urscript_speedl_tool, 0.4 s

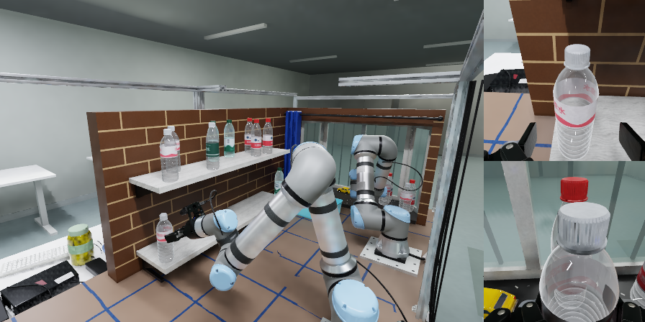R 950 605 1864, 60 43 68, 75 0 -66, 63. L -272 515 932, -74 43 52, 58 0 82, 88. Camera 774, 0 22 97, 100 0 0

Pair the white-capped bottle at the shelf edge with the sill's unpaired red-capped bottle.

speedl(in_tool([-0.005, 0.000, 0.007, 0.00, 0.00, 0.00]), a=5) # right
rq_move(169) # right
speedl(in_tool([0.000, 0.000, 0.000, 0.00, 0.00, 0.00]), a=5) # left
rq_move(0) # left
